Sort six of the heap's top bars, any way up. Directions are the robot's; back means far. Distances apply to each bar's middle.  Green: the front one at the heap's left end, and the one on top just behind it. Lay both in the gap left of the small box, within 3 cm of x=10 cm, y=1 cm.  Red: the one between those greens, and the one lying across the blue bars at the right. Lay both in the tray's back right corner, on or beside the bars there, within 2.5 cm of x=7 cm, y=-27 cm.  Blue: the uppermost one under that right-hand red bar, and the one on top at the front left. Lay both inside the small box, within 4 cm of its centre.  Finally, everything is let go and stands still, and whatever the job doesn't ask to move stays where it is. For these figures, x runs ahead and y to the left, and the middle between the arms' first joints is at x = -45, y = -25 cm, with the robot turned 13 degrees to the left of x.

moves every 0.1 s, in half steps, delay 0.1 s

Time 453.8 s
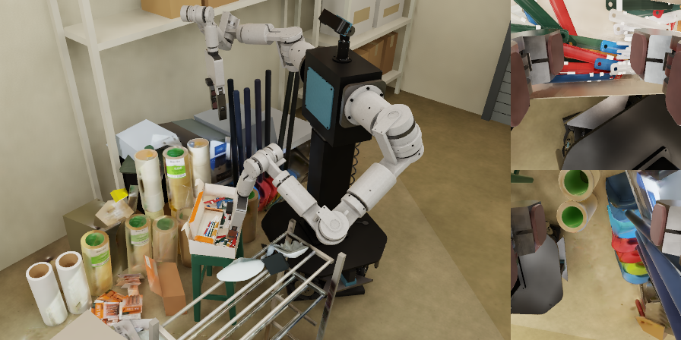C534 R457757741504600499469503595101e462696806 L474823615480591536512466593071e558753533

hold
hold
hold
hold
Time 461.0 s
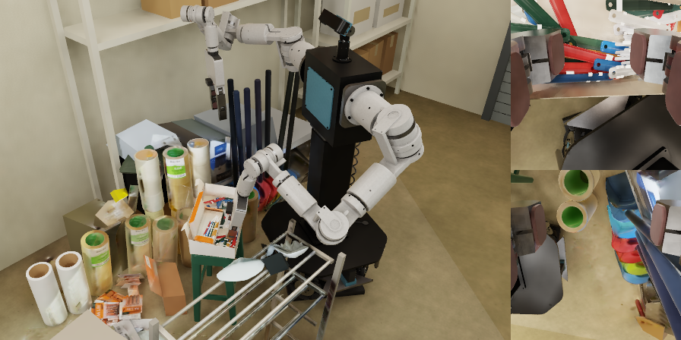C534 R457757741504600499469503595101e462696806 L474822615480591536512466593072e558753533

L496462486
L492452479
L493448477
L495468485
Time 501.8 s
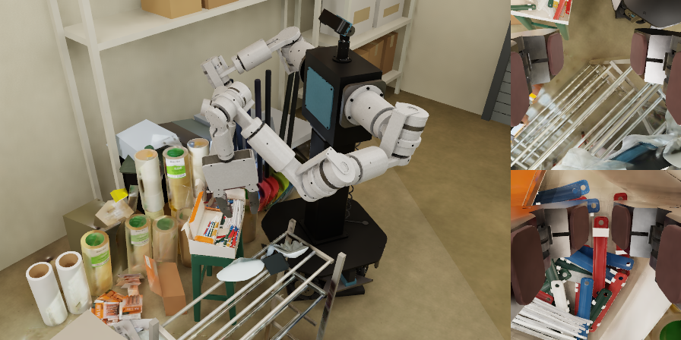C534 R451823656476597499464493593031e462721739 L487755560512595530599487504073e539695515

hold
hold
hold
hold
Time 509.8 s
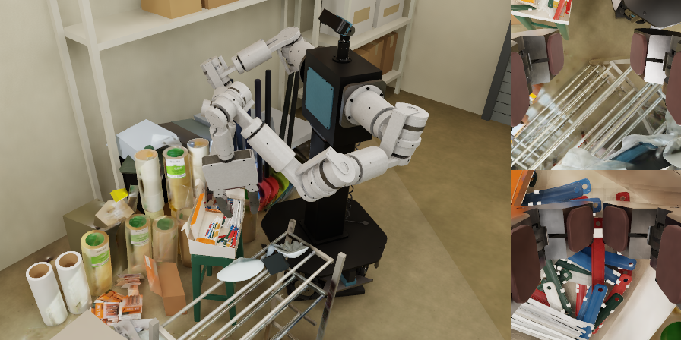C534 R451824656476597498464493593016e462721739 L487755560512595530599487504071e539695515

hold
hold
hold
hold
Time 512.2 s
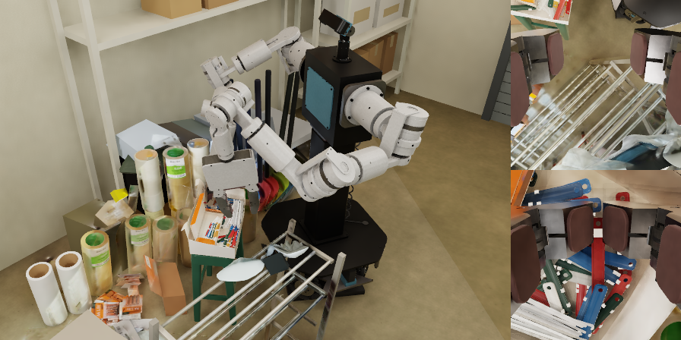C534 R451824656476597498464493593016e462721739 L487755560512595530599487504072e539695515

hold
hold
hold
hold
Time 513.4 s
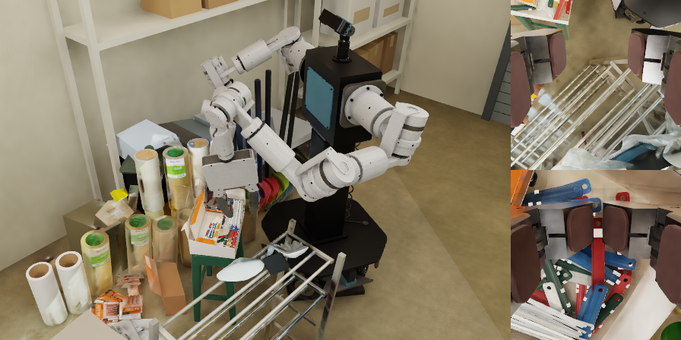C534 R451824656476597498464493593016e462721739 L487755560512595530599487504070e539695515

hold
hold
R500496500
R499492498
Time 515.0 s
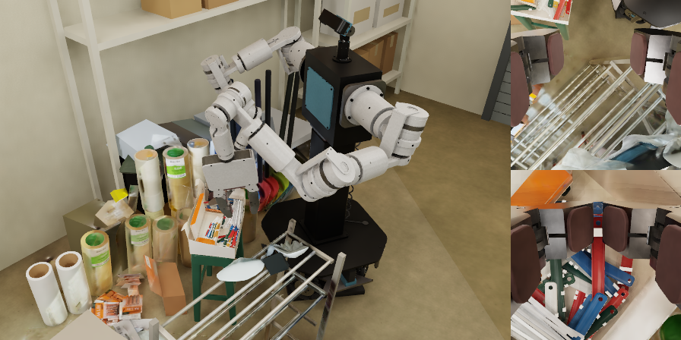C534 R451818651456589489444482581016e462718736 L487755560512595530599487504071e539695515

R505492496500488500500
hold
hold
hold
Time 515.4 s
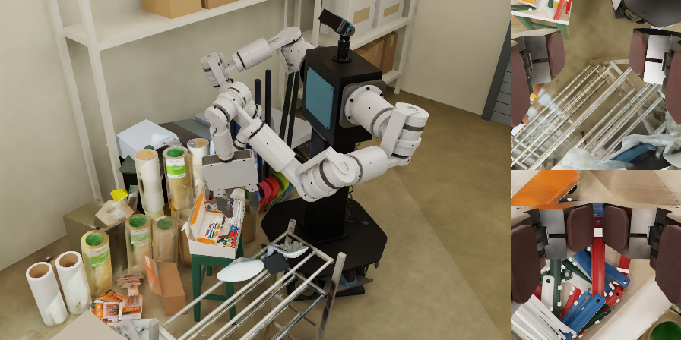C534 R452817651457589487438481576016e461717738 L487755560512595530599487504070e539695515

hold
hold
hold
hold
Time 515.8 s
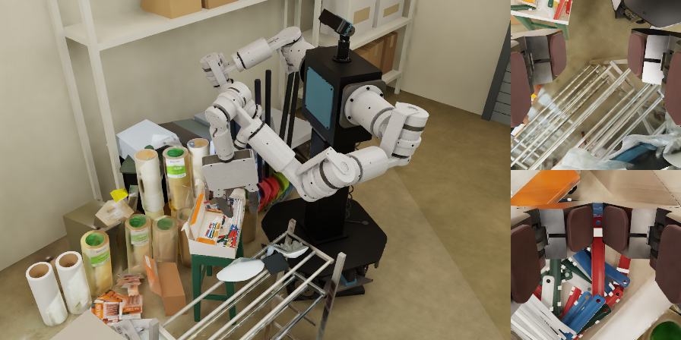C534 R452817651457589487438481576016e461717738 L487755560512595530599487504070e539695515

hold
hold
hold
R502498495504486505500
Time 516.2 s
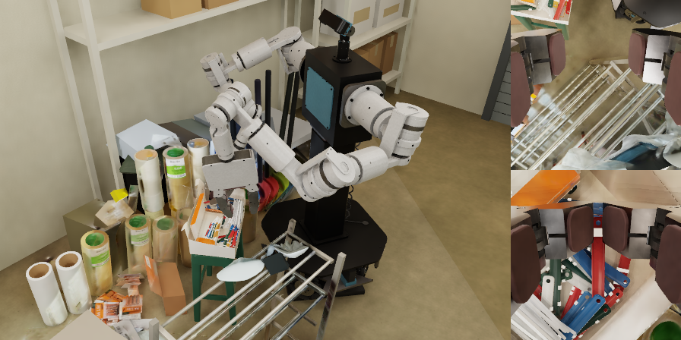C534 R452817651457589487438481576016e461717738 L487755560512595530599487504071e539695515

R505494491509472509500
R501494493511468510500
R501494493511466508500
R498494496509468509500
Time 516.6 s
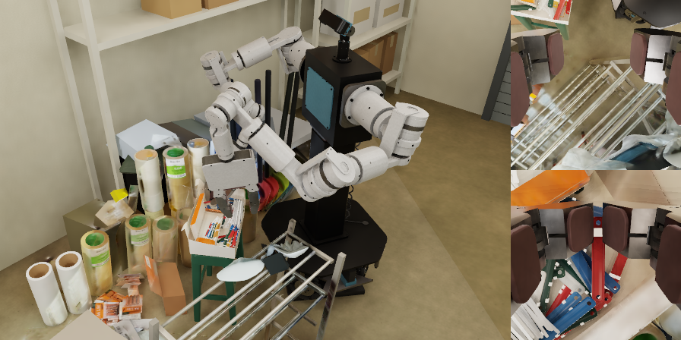C534 R453816649455588483426473561016e460714738 L487755560512595530599487504073e539695515

R497494499508468512500
R497494499509468514500
R498492501509468514500e489464505
R498492501508468512500e488460508
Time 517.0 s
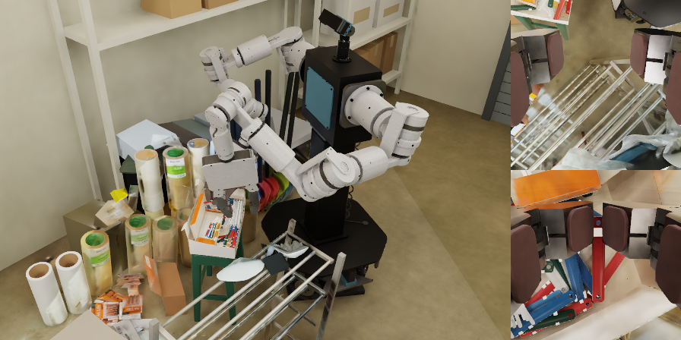C534 R453815648452585477416463540016e458710740 L487755560512595530599487504072e539695515

R496492502509468514500
R496492502507468514500
R498490501505468515500
R495490504505468515500
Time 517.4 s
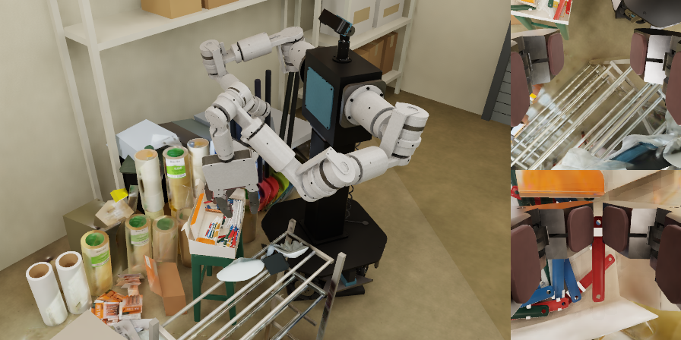C534 R453814648450581470413453517016e456703742 L487755560512595530599487504071e539695515

R497490504505468515500e491454513
R497494504502482510500e495464504
R496498502
hold
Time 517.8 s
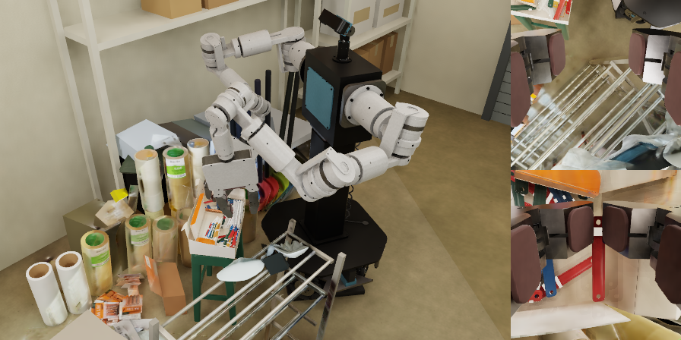C534 R452812649449578463416445501016e455697745 L487755560512595530599487504070e539695515

hold
hold
hold
hold
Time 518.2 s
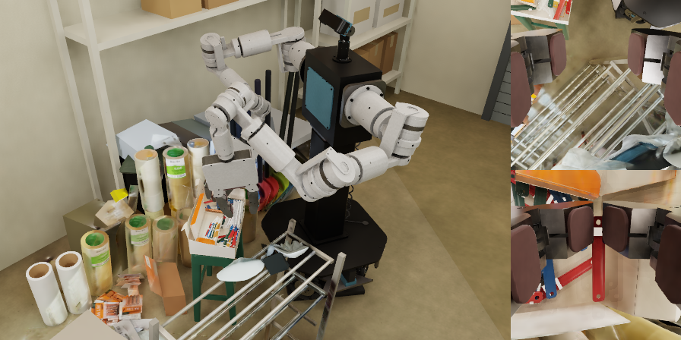C534 R452812649449578463416445501016e455697745 L487755560512595530599487504070e539695515

hold
hold
hold
hold
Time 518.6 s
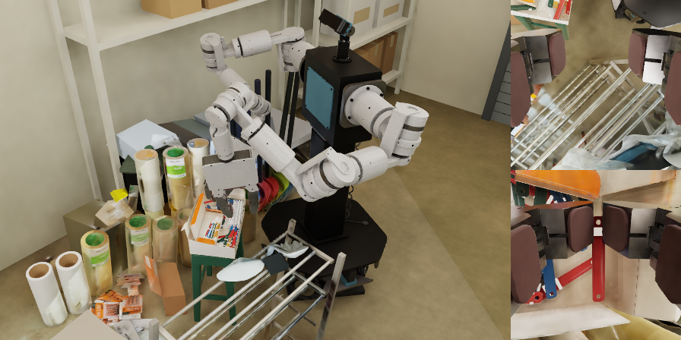C534 R452812649449578463416445501016e455697745 L487755560512595530599487504071e539695515

hold
hold
hold
hold
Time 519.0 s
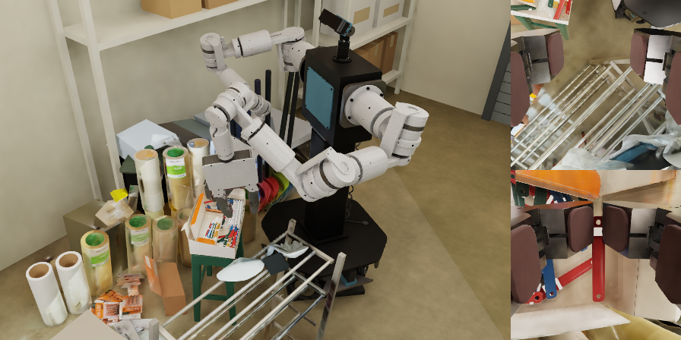C534 R452812649449578463416445501016e455697745 L487755560512595530599487504073e539695515

hold
hold
hold
hold
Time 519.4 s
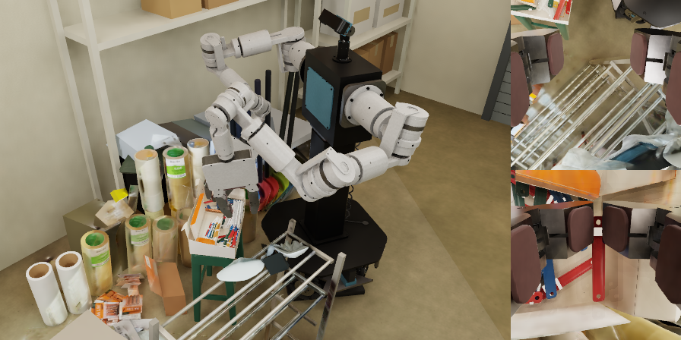C534 R452812649449578463416445501016e455697745 L487755560512595530599487504072e539695515

hold
hold
hold
hold
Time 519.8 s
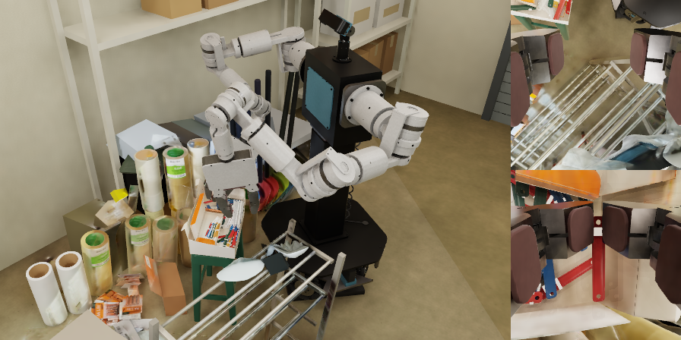C534 R452812649449578463416445501016e455697745 L487755560512595530599487504071e539695515

hold
hold
hold
hold
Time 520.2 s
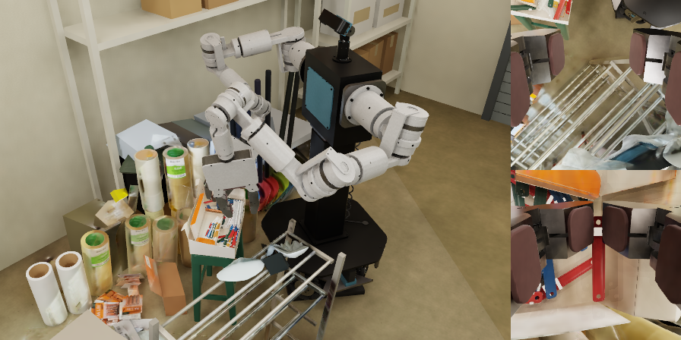C534 R452812649449578463416445501016e455697745 L487755560512595530599487504070e539695515

hold
hold
hold
hold
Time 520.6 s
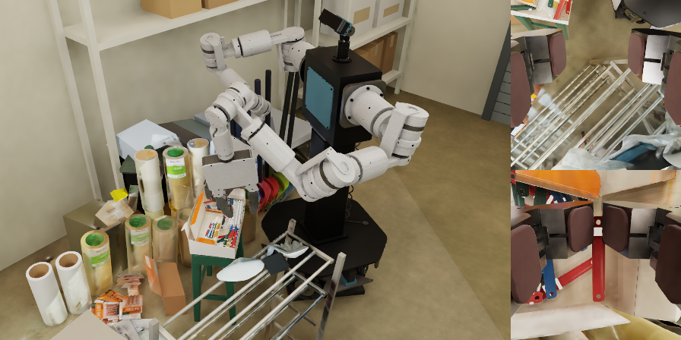C534 R452812649449578463416445501016e455697745 L487755560512595530599487504070e539695515

hold
hold
hold
hold
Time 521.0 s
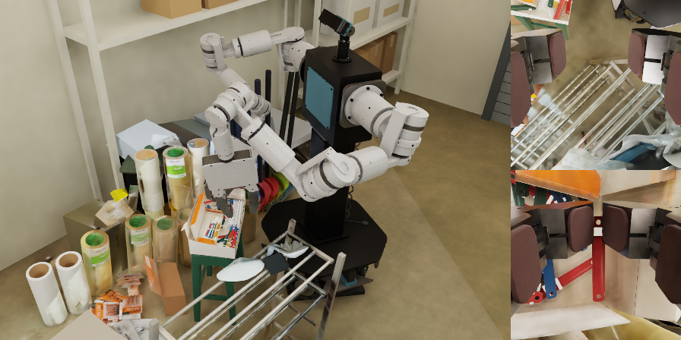C534 R452812649449578463416445501016e455697745 L487755560512595530599487504071e539695515

hold
hold
hold
hold
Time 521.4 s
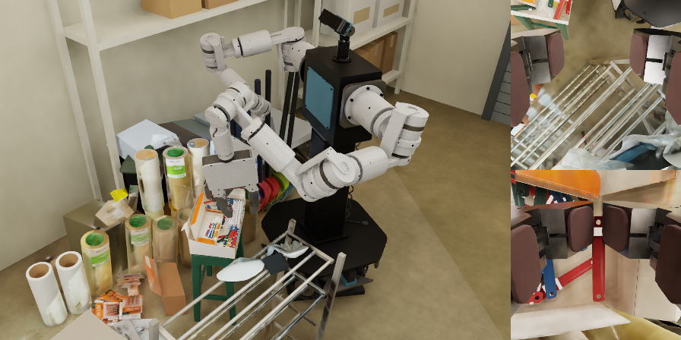C534 R452812649449578463416445501016e455697745 L487755560512595530599487504073e539695515

hold
hold
hold
hold
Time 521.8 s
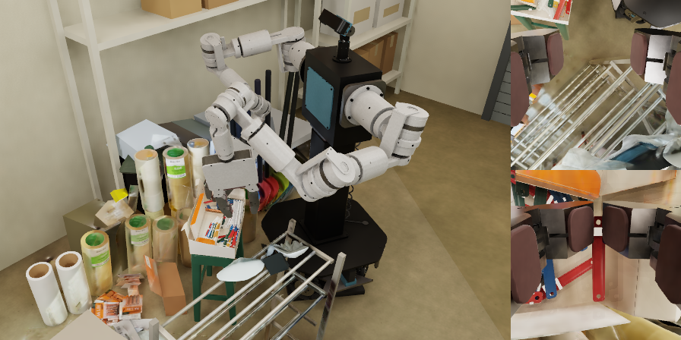C534 R452812649449578463416445501016e455697745 L487755560512595530599487504073e539695515

hold
L500500500500500500505
hold
hold
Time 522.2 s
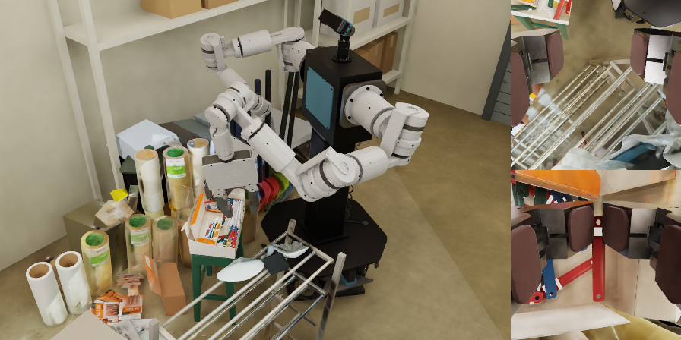C534 R452812649449578463416445501016e455697745 L487755560512595530599487504071e539695515

hold
hold
hold
hold
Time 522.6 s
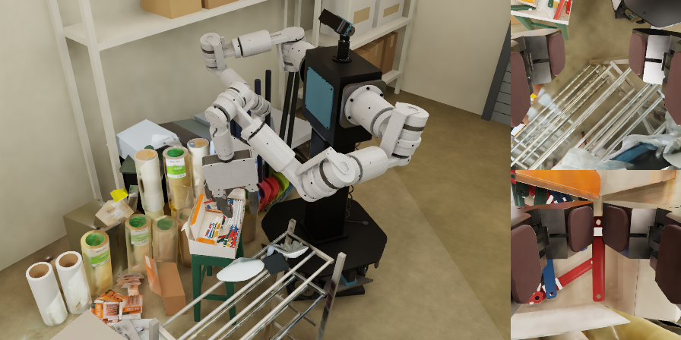C534 R452812649449578463416445501016e455697745 L487755560512595530599487504069e539695515

hold
hold
hold
hold
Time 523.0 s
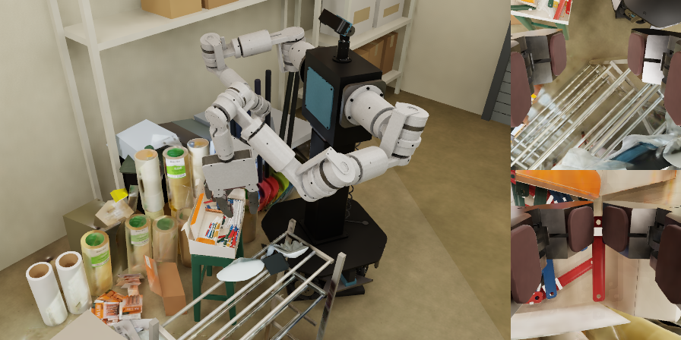C534 R452812649449578463416445501016e455697745 L487755560512595530599487504070e539695515

hold
hold
hold
hold
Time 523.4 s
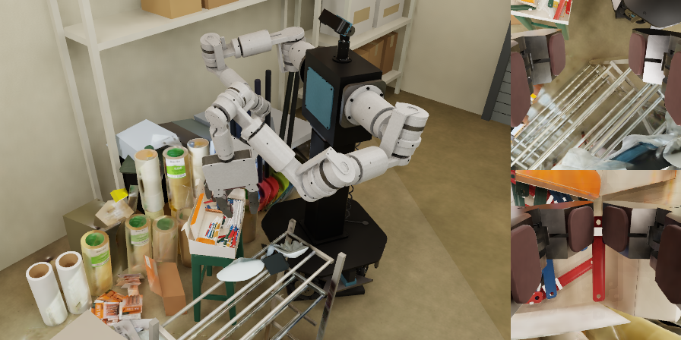C534 R452812649449578463416445501016e455697745 L487755560512595530599487504072e539695515

hold
hold
hold
hold
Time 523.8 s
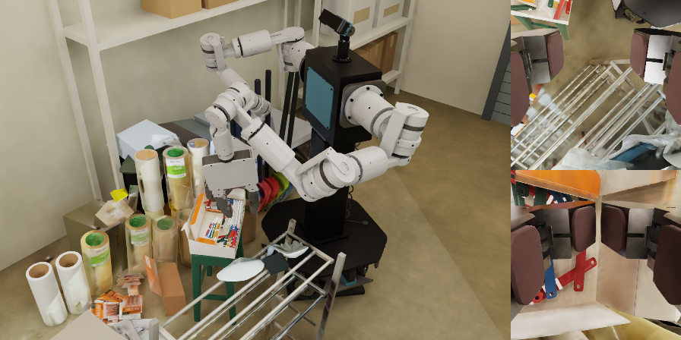C534 R452812649449578463416445501016e455697745 L487755560512595530599487504073e539695515

hold
hold
hold
R498514505e499508507
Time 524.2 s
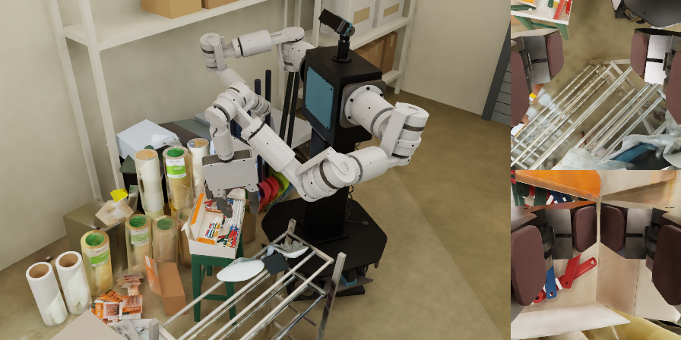C534 R452812649449578463416445501016e455697745 L487755560512595530599487504072e539695515

R495542513499494503500e499522516
R497550517501492502500e500526518
R498528514e500514509
R499508503
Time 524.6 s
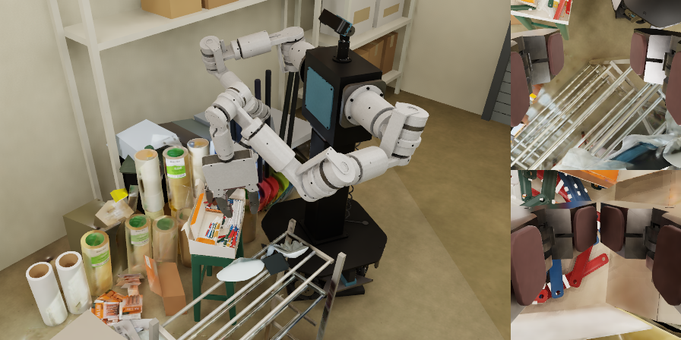C534 R452819651449577461417445498016e455700747 L487755560512595530599487504070e539695515

hold
hold
hold
hold
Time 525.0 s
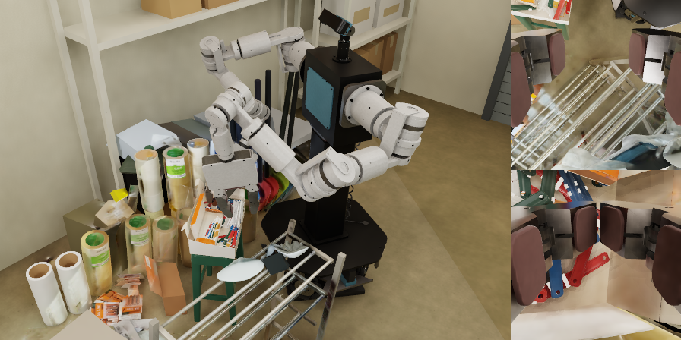C534 R452819651449577461417445498016e455700748 L487755560512595530599487504070e539695515

hold
hold
hold
hold
